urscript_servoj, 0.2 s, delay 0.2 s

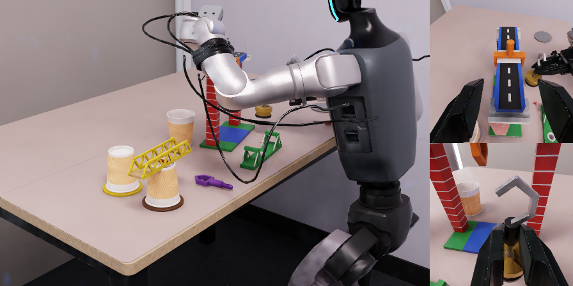R joints 1 -23 5 -42 27 32 4, 289 -90 111, 88 45 -14, 45 -89 -5, 13. L joints -76 56 -20 4 -41 57 -63, 332 45 237, 24 -87 -42, -96 -27 2, 56. Camera -489 1169 564, 55 -75 -37, -80 -60 1
servoj([0.0190, -0.4011, 0.0934, -0.7253, 0.4649, 0.5572, 0.0707]) # right
rq_move(215) # right
servoj([-1.3272, 0.9712, -0.3555, 0.0660, -0.7190, 1.0034, -1.1028]) # left
rq_move(81) # left

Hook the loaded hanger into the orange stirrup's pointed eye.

servoj([-0.4432, -0.3037, 0.1879, -0.4647, 0.4534, 0.7564, -0.0355]) # right
rq_move(255) # right
rq_move(78) # left
